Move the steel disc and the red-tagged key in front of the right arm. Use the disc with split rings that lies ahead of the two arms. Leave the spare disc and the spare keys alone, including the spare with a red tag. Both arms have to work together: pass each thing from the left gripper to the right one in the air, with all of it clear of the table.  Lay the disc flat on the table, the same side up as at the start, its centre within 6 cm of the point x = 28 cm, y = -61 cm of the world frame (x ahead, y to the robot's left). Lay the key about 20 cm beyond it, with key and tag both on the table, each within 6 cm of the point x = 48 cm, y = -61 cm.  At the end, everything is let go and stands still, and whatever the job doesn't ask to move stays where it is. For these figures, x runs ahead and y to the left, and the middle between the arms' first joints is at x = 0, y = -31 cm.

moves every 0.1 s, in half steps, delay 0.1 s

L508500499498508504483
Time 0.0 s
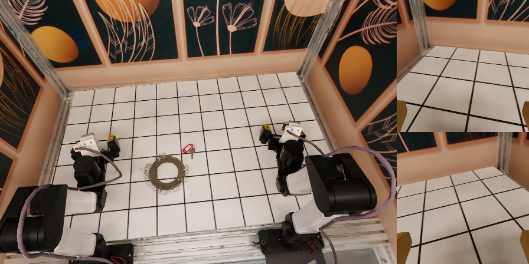C558 R572689375510518598599511487093 L403685360472515595596498529093

L518502499495516510483
L532502496491528515491
L544502495488538521500
L551498494486546525500
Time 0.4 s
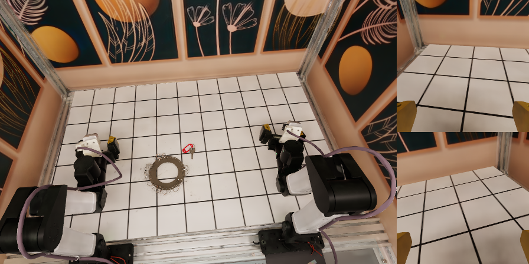C558 R572689375510518598599511487093 L406686360478517596598502522077

L555500494486548527500
L557504492484552529500
L559504494484552529500
L558500496484552529500
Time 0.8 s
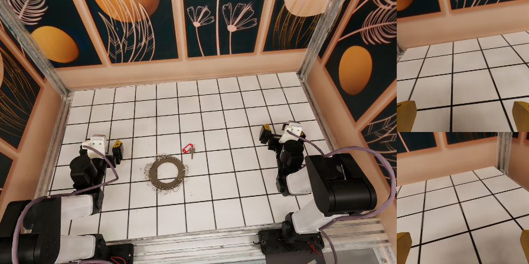C558 R572689375510518598599511487093 L412687359496524597599513500077

L560494499486554529500
L560490499488554529500
L558494496488554529500
L557496494486554529500
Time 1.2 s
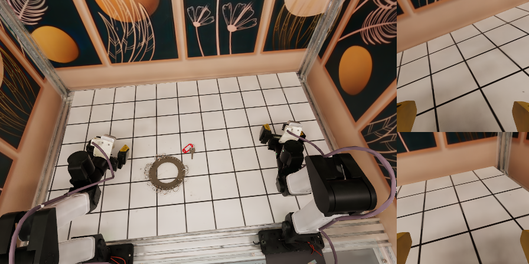C558 R572689375510518598599511487093 L420688358516533593594525476077

L557496492486554527500
L557494490488554527500
L557494488488554527500
L559496487488554527500
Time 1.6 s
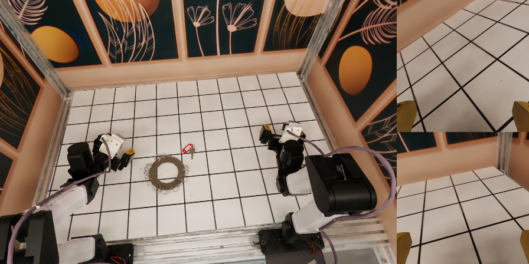C558 R572689375510518598599511487093 L427689358531543584582533453077

L559496487486554527500
L564502483484556525500
L562510481480556525500
L560516477478554524500
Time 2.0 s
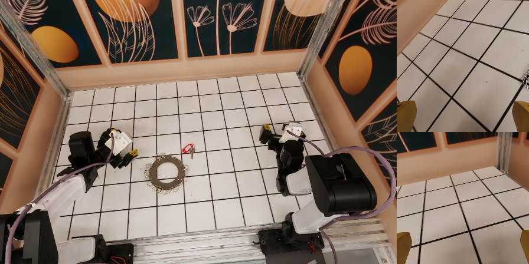C558 R572689375510518598599511487093 L433688358543552574564540434077

L560518475478554524500
L560516473478554524500
L558518472478554524500
L556520470478554522500
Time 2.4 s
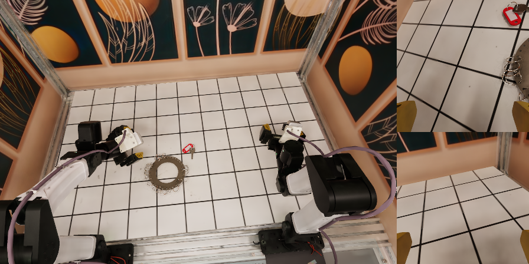C558 R572689375510518598599511487093 L441689358550565557541541418077

L554524470478554522500
L553526468476554522500
L551528468476552524500
L549528468478552524500
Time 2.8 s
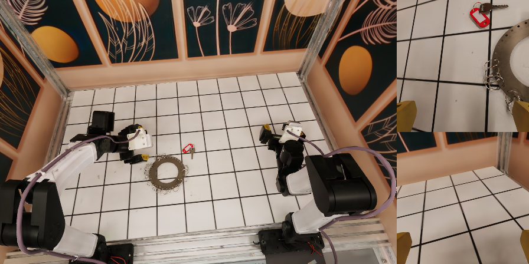C558 R572689375510518598599511487093 L449692357554575538514537408077

L545530465478550526500
L541530467476548528500
L537530467476548530500
L535530467476548530500
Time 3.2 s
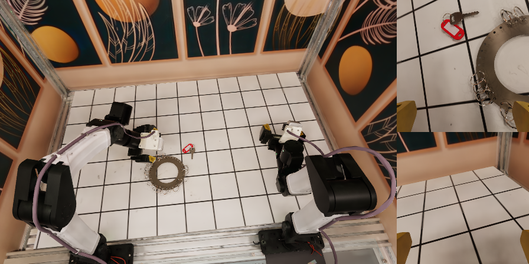C558 R572689375510518598599511487093 L457695356552583520488531406077

L531532460474548530500
L529532458474548530500
L525530458474544530500
L515522459476536524500
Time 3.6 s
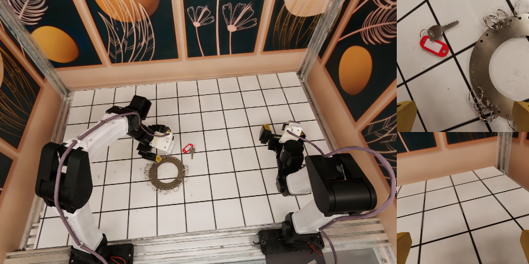C558 R572689375510518598599511487093 L465699356543590504463522410077

L507518460476530522500
L503516462478526520500
L505514464479524518500
L505516462479524518500
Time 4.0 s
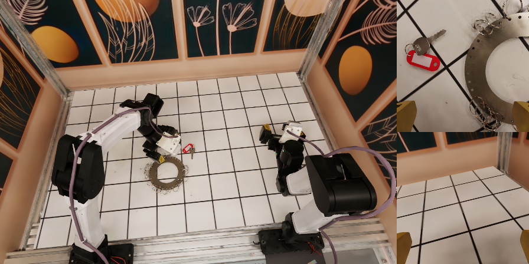C558 R572689375510518598599511487093 L468701356535593494449514415077

L501512462481518515500
L499512464481518515500
L499510464481518515500
L502510468481518515500
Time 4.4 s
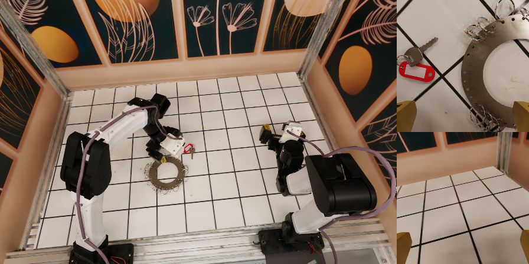C558 R572689375510518598599511487093 L470703355530595489442509419077

L499510466481514513500
L493508465481510511500
L488506467483506511500
L488504469485506509500
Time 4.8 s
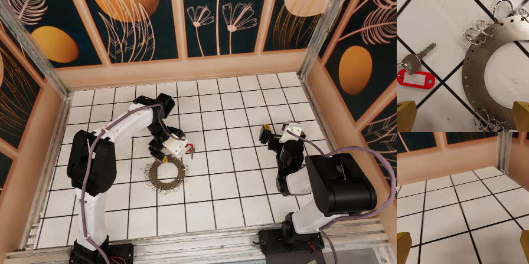C558 R572689375510518598599511487093 L472703354527595486438506422077

L490504471485506509500
L490504469485504507500
L492504469485504507500
L492504469485504507500
L492504471485504507500
L492504469485504507500
L492504469485504507500
L492504469485504507500
L492504469485504507500
L492504471485504507500
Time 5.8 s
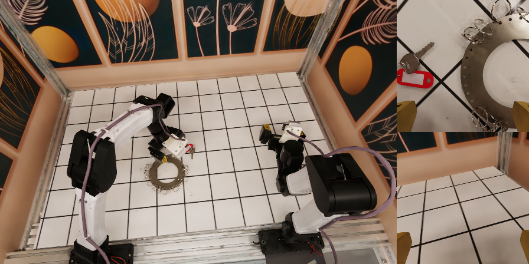C558 R572689375510518598599511487093 L471703354526595486438506422077

L492504473485504507500
L494504479490504505500
L493502483492502503500
L493500483492502503500
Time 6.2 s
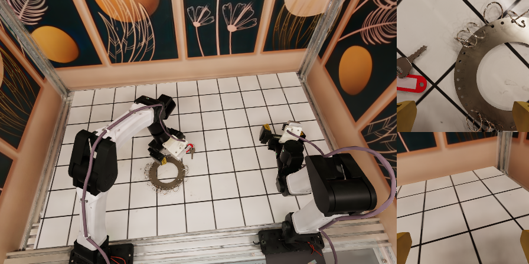C558 R572689375510518598599511487093 L471704353525595483437503422077

L493500483492502503500
L495500486492502503500
L495500486492502503500
L495500486494502504500
L495500486494502504500
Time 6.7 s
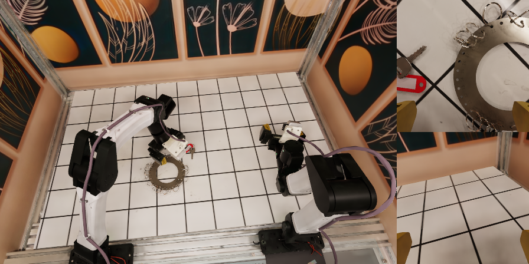C558 R572689375510518598599511487093 L471704352525595483437502423077

L495500486494502504500
L495500486494502504500
L499508484494502504479
L503514484494502504479
L507518487494502504489
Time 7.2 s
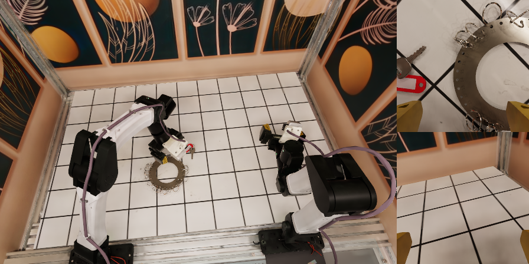C558 R572689375510518598599511487093 L471704352525595483437502423066

L505520488494500502500
L505522490494498502500
L505522492
L509526493
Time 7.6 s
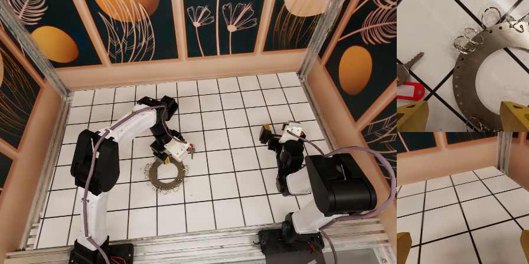C558 R572689375510518598599511487093 L472705351524595481435501424056

L507526492
L504522494
L502518496
L502514496
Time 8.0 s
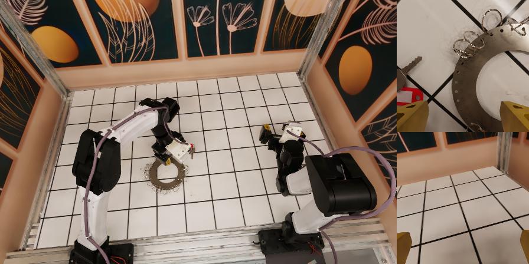C558 R572689375510518598599511487093 L473706351523595481435501424056

L500514496
L500514496
L500514496
L500514496
L500514496
L500514496
L500514496
L500514496
L502508498
hold
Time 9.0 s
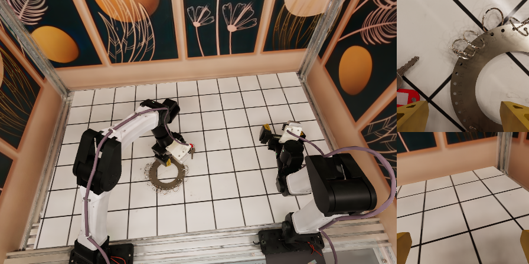C558 R572689375510518598599511487093 L473708350523595480436499423056

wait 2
L502506500
L502512498
L502514498
L502516498
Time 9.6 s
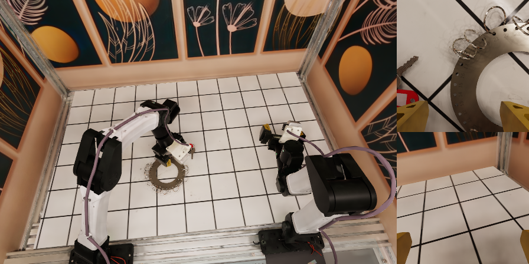C558 R572689375510518598599511487093 L473709350523595480436499423056

L502518500
L502516500
L502516498
L502518500
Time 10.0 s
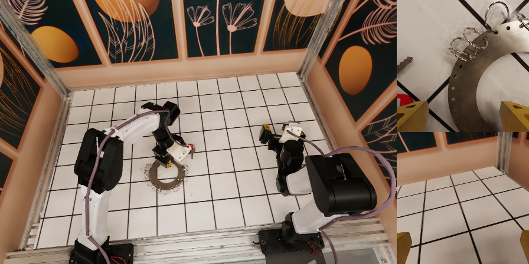C558 R572689375510518598599511487093 L473711350523595480436499423056

L502516498
L502516500
L502518500
L502516500
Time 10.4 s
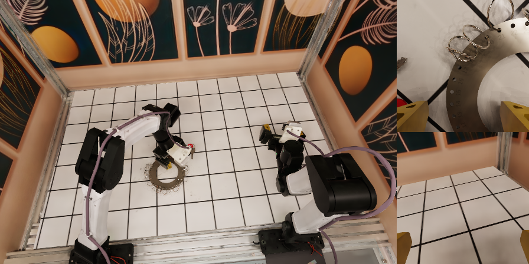C558 R572689375510518598599511487093 L473714350523595480436499423056

L502518498
L502518498
L502516498
L500500500
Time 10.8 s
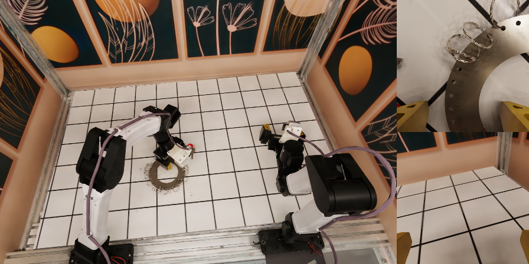C558 R572689375510518598599511487093 L473716350523595480436499423056

hold
L500498500
L500496500
L498496500
L498494500
L498492500
L498490500
L496488498
L496486498
L496484498
L496484498
R489496491496492496467 L496490498500500500460
R479494482494484494467 L496494500500500500460
R462488469491472487482 L496494498500500500464
R449488460487462483500 L496494498500500500472
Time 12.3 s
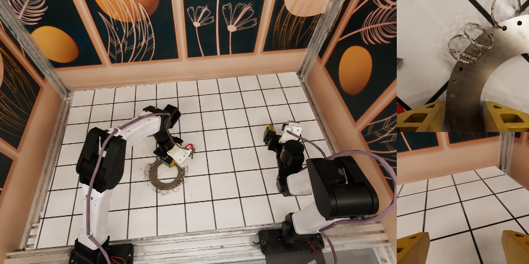C558 R571688374508518598599510490061 L473716350523595480436499423029

R441494453481454481500 L496494498500500500472
R436506449476450478500 L496494498500500500472
R432520445470448476500 L496494498
R430528442468448475500 L496494498
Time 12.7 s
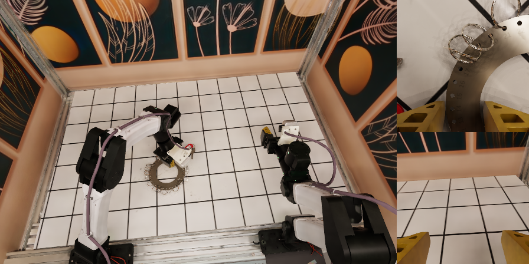C558 R563681368490519598599502510060 L473716350523595480436499423029

R432524443468448475500 L496490498
R432512447470448476500 L496484498
R428498448474446476500 L496458498
R428496444476444478500 L496430498
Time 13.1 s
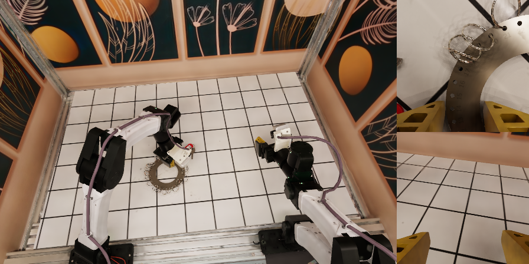C558 R555682361472532590595494532060 L473716350523595480436499423029

R430498440476446478500 L500402502500492500490
R433498439476446478500 L505378510502484498490
R448498450483458485500 L506394506502484498490
R452494450483460485500 L508410505500472500490
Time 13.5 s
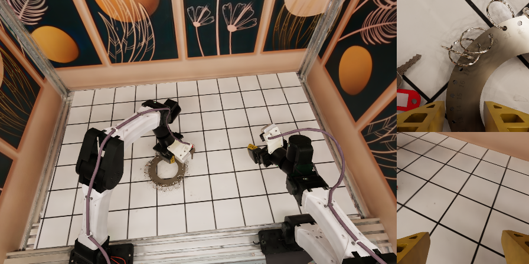C558 R546681354455545578583489554060 L474708352523595481439499421029

R450490446483458483500 L512430505498460500490
R438476441485450483500 L519436513498450498490
R436474439485448483500 L527436520502446498490
R439486435481448481500 L534432525504444496490
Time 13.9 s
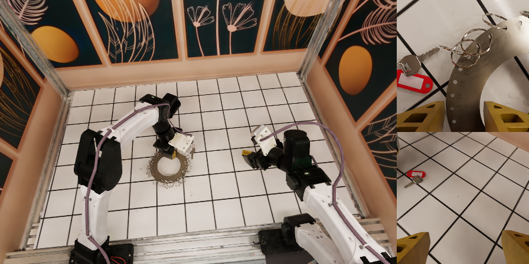C558 R538678349445553565570486570060 L475703354524595483454496411029

R441492431477448480500 L538430527506442494490
R441494431478448478500 L538430531508442495490
R441492433477448480500 L537430537510440495490
R432498441477448480500 L537428545515442493490
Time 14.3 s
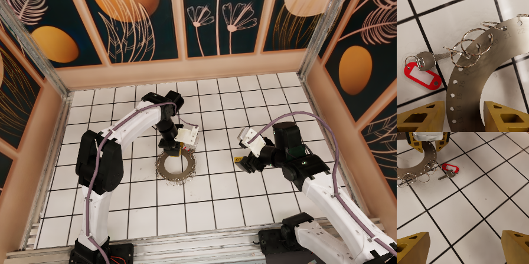C558 R529676342438563546549486586060 L478700355526596486479492403029

R428502446477450480500 L537428547517442493490
R419508458479454480500 L533434543517452493490
R418510468481458483500 L529436540517460493490
R436508477485468485500 L523440536517472493490
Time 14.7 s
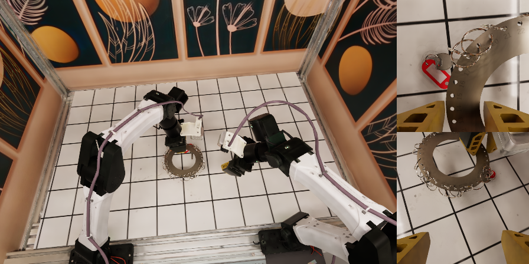C558 R515677336435573523525492597060 L482697358526596493504492400029

R445508486487472487500 L518446531517482493490
R453506488491476487500 L514452527517488493490
R455506490491478489500 L514456523517494493490
R463506487491480489500 L514456523517496493490
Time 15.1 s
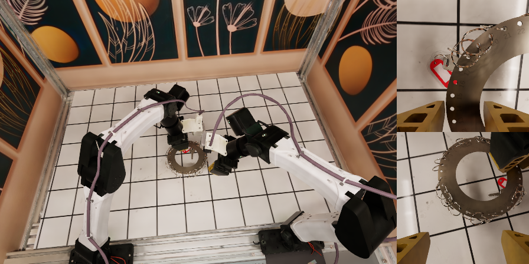C558 R504679335437577510510496599060 L483696359526596496513492401029

R475504488493484491500 L514456521517498491490
R481502488493486491500 L514456521517500491490
R483502487493488491500 L514456521517500491490
R485500487493488491500 L514456521517500493490
